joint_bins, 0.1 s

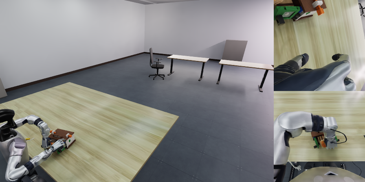R joints 39 -47 -20 -41 -34 8 -16, 243 -251 215, 73 29 -62, 68 -20 70, 41, tips -2 69 136, 0 124 134, -12 81 87, -26 81 86, -39 85 77. L joints -94 13 -91 13 92 -65 29, 223 -28 98, 52 15 -84, -80 -25 -54, 49, tips -1 68 136, -2 131 135, 12 82 88, 27 82 88, 40 85 79. Camera -206 -1270 1109, 76 50 -41, 55 -84 0

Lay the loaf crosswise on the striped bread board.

128 128 128 128 128 128 128 123 128 128 128 128 128 128 128 128 128 128 128 128 128 128 128 128 127 125 130 132 131 134 6 128 128 128 128 128 128 128 128 128 128 128 128 128 128 128
